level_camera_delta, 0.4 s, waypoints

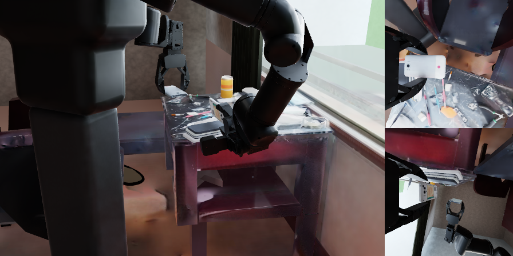R 93 404 1206, -27 0 96, -18 -98 -5, 67. L -72 366 1376, 0 100 0, 90 -1 44, 71. Camera 484, 0 34 94, 100 0 0

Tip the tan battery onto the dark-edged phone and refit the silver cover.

R498509498507500475487 L500500500500500500487
